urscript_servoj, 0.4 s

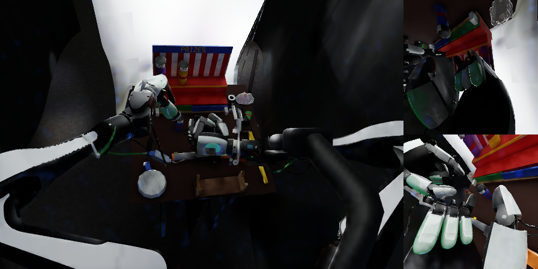R joints -39 -68 54 -31 30 -145, 447 -10 119, 73 8 -68, 17 -98 7, 45, tips 45 107 70, 47 38 75, 21 76 6, 35 73 -11, 48 72 -25. L joints 15 -57 53 -103 -36 126, 479 75 145, 5 -84 -54, 99 12 -8, 43, tips 31 -104 74, 31 -35 77, 20 -73 13, 36 -71 1, 49 -73 -16. Camera -34 159 800, 52 -20 -83, -16 -98 13
servoj([-0.6842, -1.1788, 0.9373, -0.5487, 0.5298, -2.5253]) # right
rq_move(134) # right
set_thumb([0.045, 0.107, 0.070]) # right
set_index([0.047, 0.038, 0.075]) # right
set_middle([0.021, 0.076, 0.006]) # right
set_ring([0.035, 0.073, -0.011]) # right
set_little([0.048, 0.072, -0.025]) # right
servoj([0.2562, -1.0021, 0.9168, -1.8057, -0.6201, 2.2018]) # left
rq_move(142) # left
set_thumb([0.031, -0.104, 0.074]) # left
set_index([0.031, -0.035, 0.077]) # left
set_middle([0.020, -0.073, 0.013]) # left
set_ring([0.036, -0.071, 0.001]) # left
set_little([0.049, -0.073, -0.016]) # left

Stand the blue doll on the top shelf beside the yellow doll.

servoj([-0.6188, -1.4106, 1.2000, -0.8773, 0.5246, -1.9891]) # right
rq_move(117) # right
set_thumb([0.045, 0.106, 0.070]) # right
set_index([0.047, 0.039, 0.075]) # right
servoj([0.1681, -0.8471, 0.8641, -1.9224, -0.5261, 2.3929]) # left
rq_move(124) # left
set_index([0.031, -0.036, 0.077]) # left
